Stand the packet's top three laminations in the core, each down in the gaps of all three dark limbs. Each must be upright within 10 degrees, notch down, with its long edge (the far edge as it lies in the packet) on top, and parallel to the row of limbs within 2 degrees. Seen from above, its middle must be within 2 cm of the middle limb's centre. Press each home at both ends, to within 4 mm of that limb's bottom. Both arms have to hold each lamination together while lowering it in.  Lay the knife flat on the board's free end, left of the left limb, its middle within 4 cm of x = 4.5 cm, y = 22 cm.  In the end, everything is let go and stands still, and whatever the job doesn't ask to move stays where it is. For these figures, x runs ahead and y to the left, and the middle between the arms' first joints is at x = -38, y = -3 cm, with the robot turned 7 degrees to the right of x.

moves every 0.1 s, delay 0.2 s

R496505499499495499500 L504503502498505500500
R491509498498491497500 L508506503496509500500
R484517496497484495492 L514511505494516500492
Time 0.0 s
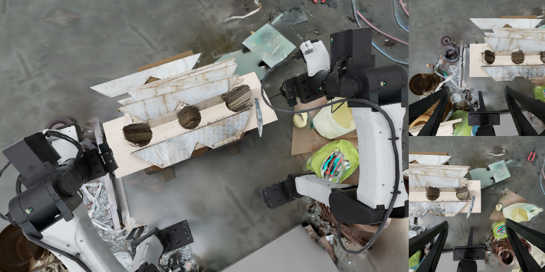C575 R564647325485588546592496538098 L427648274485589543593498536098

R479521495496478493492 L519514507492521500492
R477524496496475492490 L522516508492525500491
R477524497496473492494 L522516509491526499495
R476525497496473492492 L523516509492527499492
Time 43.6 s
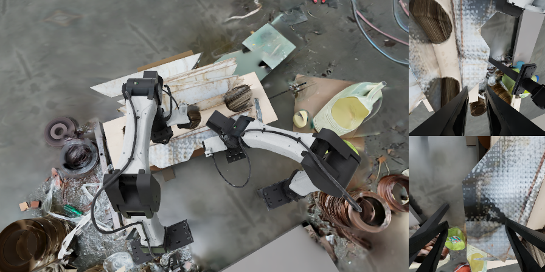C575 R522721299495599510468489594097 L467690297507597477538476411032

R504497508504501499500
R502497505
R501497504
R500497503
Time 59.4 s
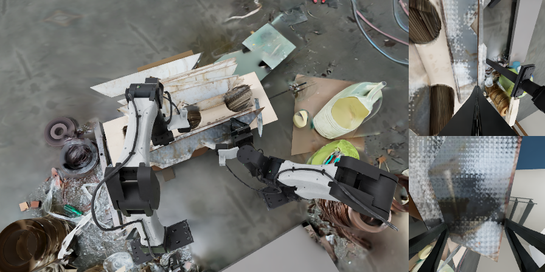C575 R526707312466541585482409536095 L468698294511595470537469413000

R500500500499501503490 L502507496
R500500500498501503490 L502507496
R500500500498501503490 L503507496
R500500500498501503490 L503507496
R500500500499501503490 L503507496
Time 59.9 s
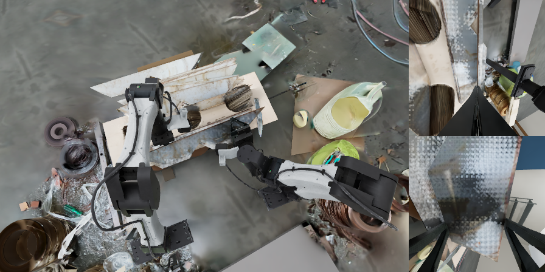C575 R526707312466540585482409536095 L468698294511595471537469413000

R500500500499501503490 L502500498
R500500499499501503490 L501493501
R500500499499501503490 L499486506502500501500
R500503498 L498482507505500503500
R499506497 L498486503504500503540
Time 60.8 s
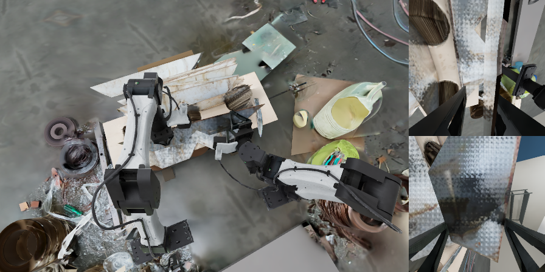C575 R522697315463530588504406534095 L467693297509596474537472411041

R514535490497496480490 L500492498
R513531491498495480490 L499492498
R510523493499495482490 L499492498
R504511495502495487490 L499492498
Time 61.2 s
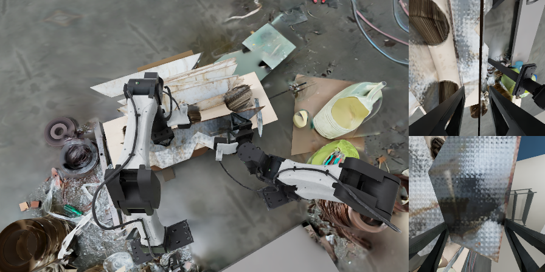C575 R525703314466537586499408539095 L468693297509596474537472411043

R500504497502495492490 L499492498
R500502499502496494490 L499493498
R499500499502497496490 L499493498
R498499499501498498490 L498494498
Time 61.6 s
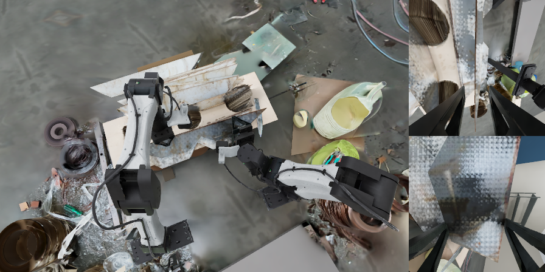C575 R526706313467540586489408538095 L468693297509596474537473411043

R498499500 L498497499
hold
hold
hold
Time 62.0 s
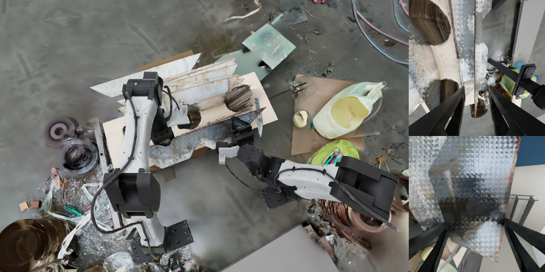C575 R526706313467539586486408537095 L468691297509597476537475411043

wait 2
L500506499497500499500
L501510498496500499500
L501512498495500498500
L501515498495500498500
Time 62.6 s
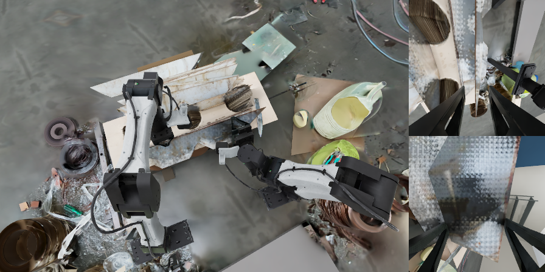C575 R526706313466540585486408537095 L467691296508597475537474411043

L502516499495500498500
L503518498495500497500
L503517500495500497500
L503517501496500497493
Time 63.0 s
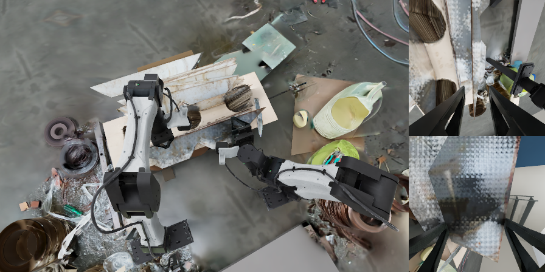C575 R526706313466540585486408537095 L467693294508596472537471412043

L503517503497500497493
L503516503497500497500
L503514503498500497500
L504513504498500497500
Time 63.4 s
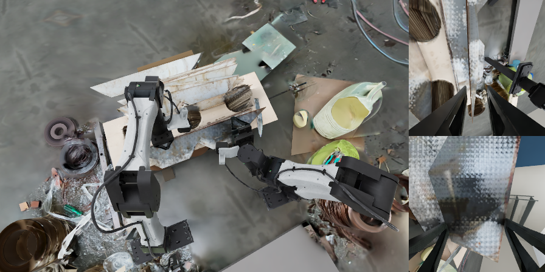C575 R526706313466540585487408537095 L467694293508595470537470412037

L504512503498500497500
L504511504498500497500
L503511504498500497500
L503510503498500498500
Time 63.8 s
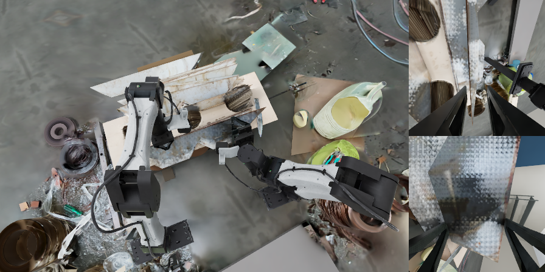C575 R526706313466540585487408537095 L468695293508595470537469412037

L502507502
L501502501
hold
hold
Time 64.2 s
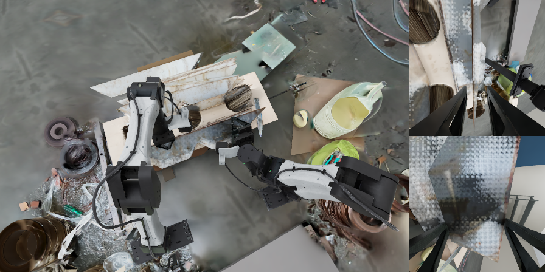C575 R526706313466540585487408537095 L468697294510595469537467413037

L500501501500501500463
L500501500500501500463
L500500500500500500488
hold
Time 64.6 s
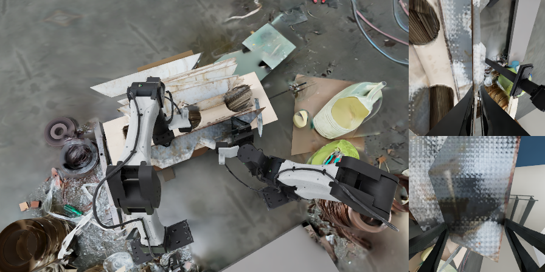C575 R526706313466540585487408537095 L469698294511594469536467412004

hold
hold
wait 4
R501501498498499497514
R502502497495498494505
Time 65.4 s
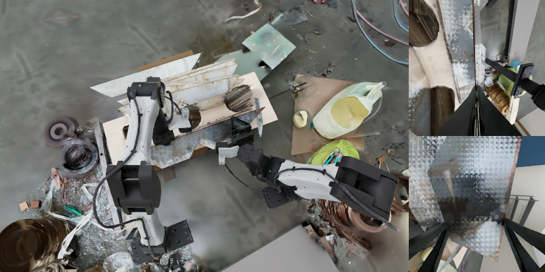C575 R526706313466540585487408537095 L469698294511594469535467412004

R503498493489498492500
R504496490484497491500
R502490492481498493500 L501498500501503499500
R499486494479499494500 L501497501501503499500
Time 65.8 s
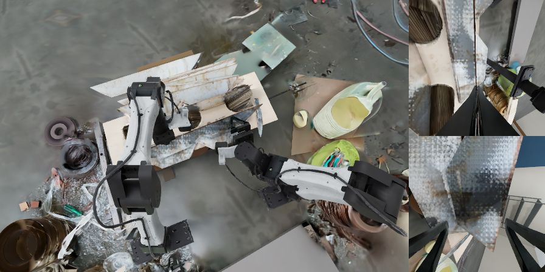C575 R527705311470552580477415547097 L468698295510595470539468414002

R497484499477499494500 L499495504504503500499
R494482504476498494500 L497492508506503501499
R490482513475497493500 L495489514509503502499
R487486517474496492500 L493485521513503503499
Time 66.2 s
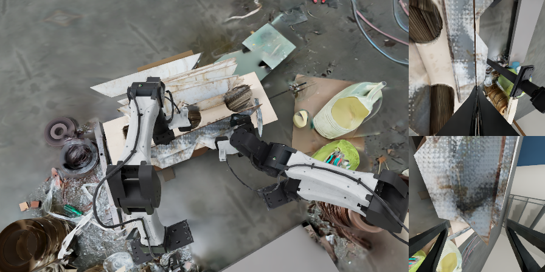C575 R527696311477571567473430566097 L468698295509595470539469414002

R485490522474494491493 L490481528516503505499
R483493525474493491493 L488478532517502506499
R487500517480492493495 L490479526514502504499
R486503519480492494485 L490481527514502504499
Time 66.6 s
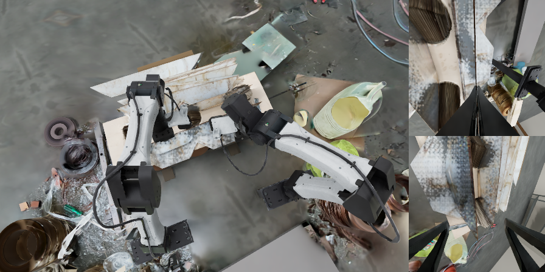C575 R524687321486588546471452583091 L466697300505597478539477411002

R488505519478492492486 L488483529513501504499
R489508518482493493493 L489485525512501503499
R491512515481493493484 L489489524510501503499
R493511512479493492484 L489493523508502502499
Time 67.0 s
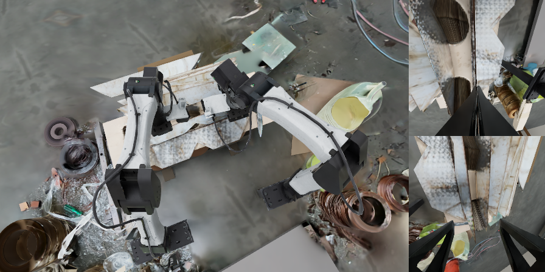C575 R519684330491595530469469590077 L464693306502599488540489409002

R493512513482494494492 L491492522508502502499
R494517511483494495485 L492493520507502502499
R496518506483494495485 L493493517506502502499
R496517506485494496493 L493493516506502501499
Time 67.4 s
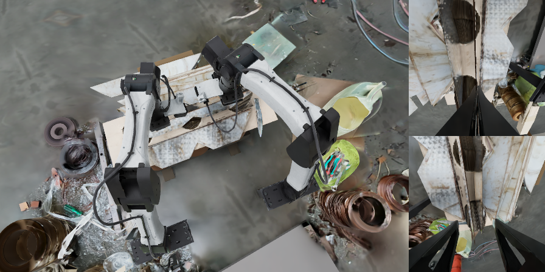C575 R516684335497599513467486593055 L462693310500600492540493409002

R499521502489494497491 L494494513505502501499
R501522497492494498491 L495493511505502500499
R503522495493494498495 L496493511505501500499
R504523494493495498500 L496493510505501500499
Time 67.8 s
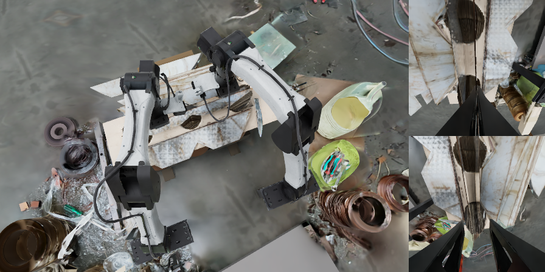C575 R515685338499600506466494594040 L462693312499600493540494408002

R505526492492495497491 L496493510505501500499
R507528491492495496491 L497494507503501500499
R507525491492495497495 L498496505
R507521491492495497500 L500499502
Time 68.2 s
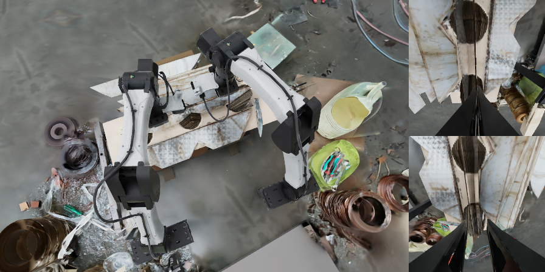C575 R514687338498600507466493594031 L461692314499600496539497408002

R507518491493495497500
R507517492493495497500
R507518492493495497500
R507517492493495497500
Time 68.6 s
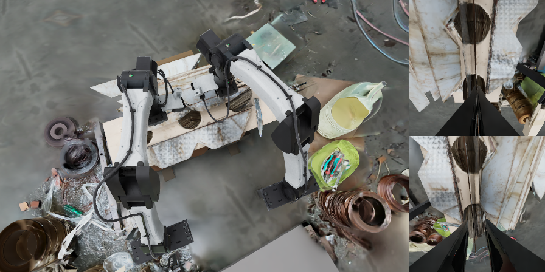C575 R514688338498600506465494594031 L461691315499600498538498408002

R506514493494496497500
R503510496496497498500
R502508496497499499469
R502507497497500499469
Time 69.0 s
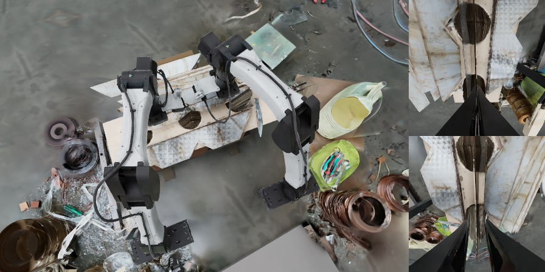C575 R515691337500600502462498592031 L461691315499600497538498408002

R501504499499500499490
R501502499
hold
hold
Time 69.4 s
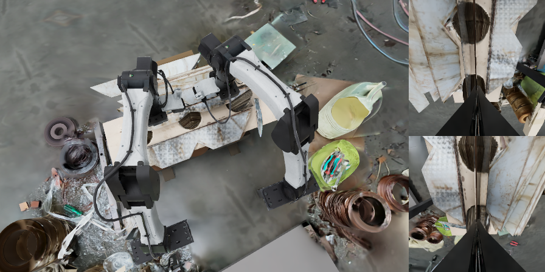C575 R515692336499600500462500592002 L460691314499600496538497407002

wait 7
R499498505501500500499 L499500504502500500499
R497496509503501501499 L497501509503501501499
R495497514504501501499 L495502513504501501499
R493498518505501501499 L493503518505501502499
R493500517504501502499 L493504517504501502499
R494500515504500502499 L493504516504501502499
R495499512504500502499 L494504514504501501499
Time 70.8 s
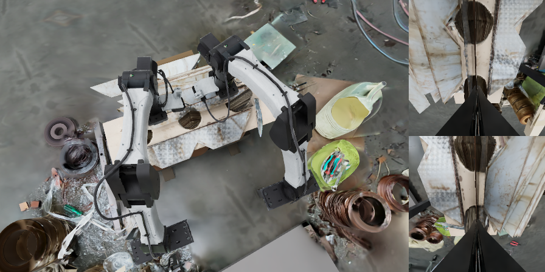C575 R515694338500600500462500593002 L460694316499600497538498408002

R495500510504500502499 L494504511503501501499
R495503507 L494507509
R496506505501500501499 L495510507
R497505503 L496509505
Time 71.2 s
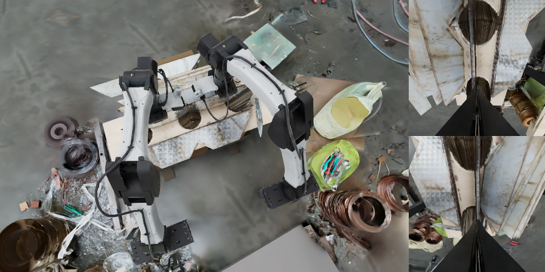C575 R514696341500600502463498593002 L459695319498600499538500407002

R497505502 L496508503
R497507502 L496506503
R497507502 L496506503
R498507502 L497506503500501500499
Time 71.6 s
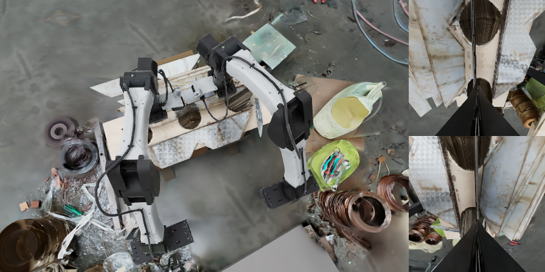C575 R514698341500600502463498593002 L459697319498600499538500407002

R498507502500500500499 L497507503
R499506502 L498507503
R499504502 L498506503
R499504502 L498506503
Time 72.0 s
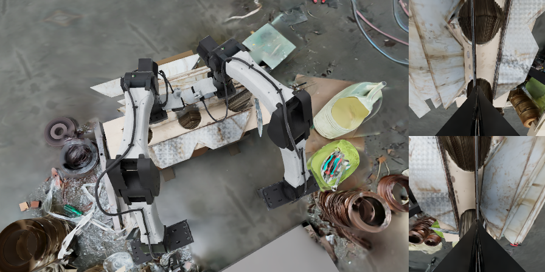C575 R514699341500600502463498593002 L459698319497600499538500407002

R499504502 L498506503
R499504502 L498506503
R499504502 L498506503
R499504502 L498506502
R499504502 L498506502
R499504502 L498506502
R499504501 L498506502
R499504501 L498506502
R499504501 L498506502
R500504502 L498506502
R500504502 L498506502
R499501502500499500514 L498504503500500499514
R499499502500498500507 L498501503500500499507
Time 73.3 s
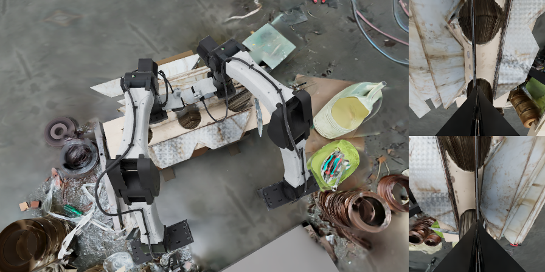C575 R514700341500600502463498593002 L459698319497600499538500407002

R499499502500499500507 L498501503499500500506
R498493502
R498486501500501501506 L500496500498501501505
R498481502 L500491500
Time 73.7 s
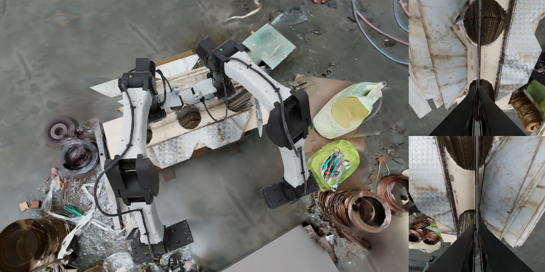C575 R514701341501600501461499592010 L458698321499600501539502408010

R497473502502502502500 L500483500
R496462503504502504500 L499477500
R496458502504502505500 L500477499
R496459501504502505500 L500480498
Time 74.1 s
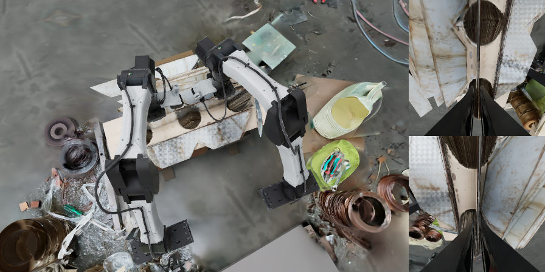C575 R515700341504600499460503592014 L459694320500600500539500408013

R499469486502502504512 L503486489
R502477472500502503512 L507490481
R506482460499503503519 L511492470497501502505
R503477456501503504513 L512484468499501501505
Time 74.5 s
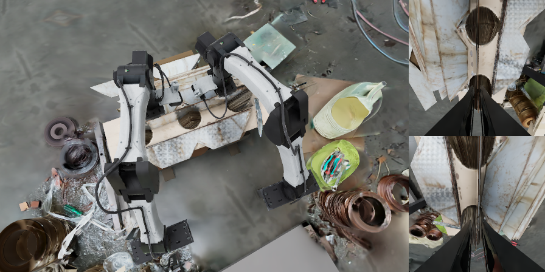C575 R517698338506600495460507591025 L459692318500600497539498408013

R501474459502504505507 L513480471
R499488466502504506507 L514484473498502500508
R498503473501505506506 L514490472494502499508
R498508476500505505500 L512495473492501498500
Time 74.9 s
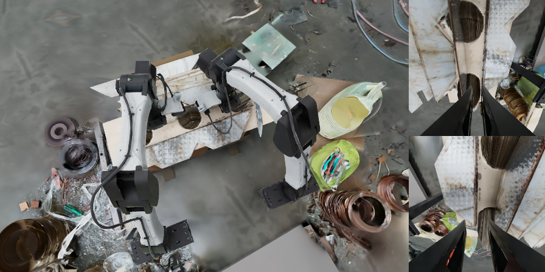C575 R519699326508600494459509591041 L462690309501600496540495408021

R496512483500505505500 L511496473491501497508
R493511490502504507500 L511494475491502497508
R492510493502504507500 L510494477492502497500
R493500494501504506500 L508494483494502499500
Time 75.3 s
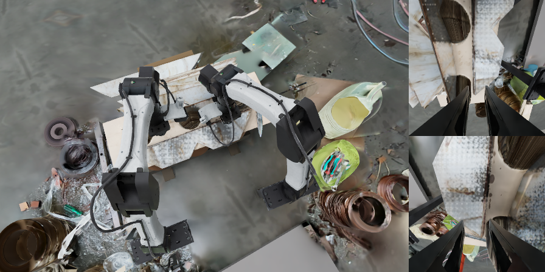C575 R521711321509599493460511591043 L464692303505599485540484410032

R492498495501504506500 L508495484495503499500
R490499496501504506500 L507495485495503499500
R491500495500504506500 L507496485494503499500
R491499495500504505500 L506495488496503500500
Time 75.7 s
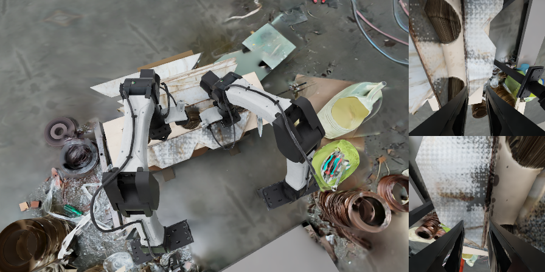C575 R521717321508599494460509591043 L466692300508598480540478411032

R491499496500503505500 L504495491497503501500
R491497496499503505500 L504496492498503501500
R491497496499503504500 L503496492498503501500
R491498496499503504500 L503496492498503501500
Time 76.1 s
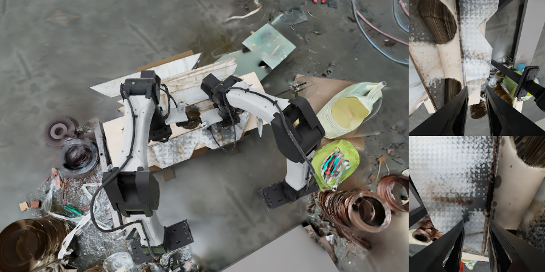C575 R521720320507600494460508591043 L466692299509597478540477411032

R491497496499503504500 L502495494498503501500
R491499496499503504500 L500496496
R491502496499503504500 L499497499
R491502496499503504500 L499497501
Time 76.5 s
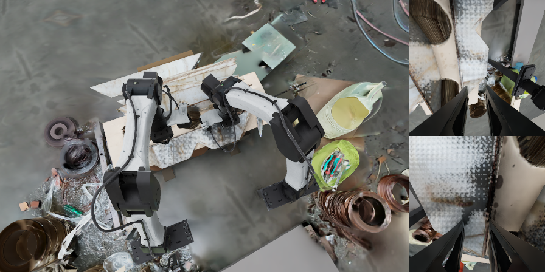C575 R521721320507600494460508591043 L468692297509596475538473412032

R491502496499503504500 L498497501
R491501496499503504500 L498497501
R492501496499503504500 L498497501
R492501496499503504500 L498497501
R491501496499503504500 L499497501
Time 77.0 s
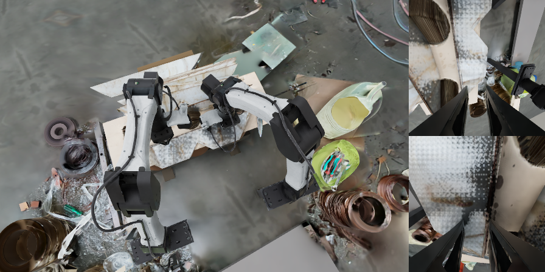C575 R521721320507600494460508591043 L468692296508596475538473411032

R491501495499503504500 L500497501
R491501496499503504500 L500497501
R491501496499503504500 L500498501
R492501496499503504500
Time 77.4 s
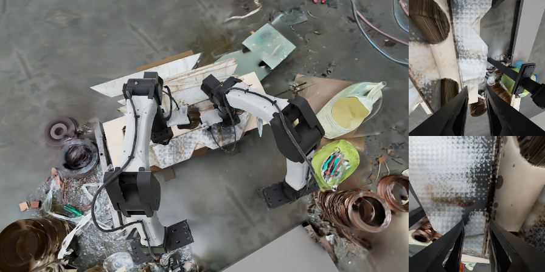C575 R521721320507600495460508591043 L467691296508596475537474411032

R492501496499503504500
R491501495499503504500
R491501496498503504500
R492501496498503504500
R491501496498503504500
R491499496498503504500
R490497496498503504500
R490497496499503504500
R490497496499503504500
R490497496499503504468
R491497496498503504468
R492497493497503503481
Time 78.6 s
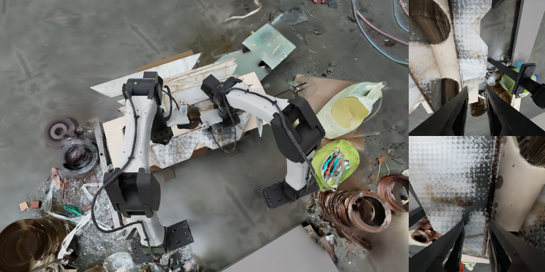C575 R521720321506600496460506592031 L467691297508597475537474411032

R494498491496504502500
R494495491496503502500
R493492492496503502500
R492487494497503503500
R492482495497503503500
R491478495497503503500
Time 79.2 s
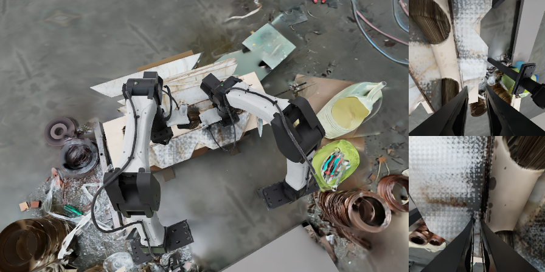C575 R520720322505600497460505591013 L467691297508597475537474411032

R488474499499503505500
R487474498502504506500
R487476495504504507500
R491477481509506509540
